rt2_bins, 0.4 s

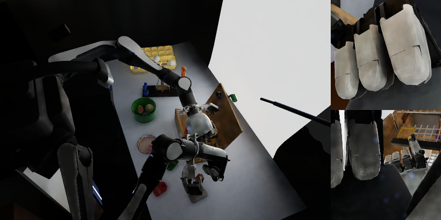R 341 -352 246, -23 -20 -95, -96 -9 25, 88, tips 28 131 70, 32 15 79, 22 72 5, 35 72 -11, 51 70 -24. L 461 -151 136, -15 -7 -99, -17 -98 10, 9, tips 38 -89 69, 36 -52 70, 19 -71 12, 34 -70 -2, 41 -78 -26. Camera 122 -570 1023, 22 56 -80, 93 -37 0

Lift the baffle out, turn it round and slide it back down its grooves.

0 128 128 128 128 128 128 2 128 128 128 128 128 128 128 128 128 128 128 128 128 128 128 130 128 121 129 136 128 255 128 128 128 128 128 128 128 128 128 128 128 128 128 128 128
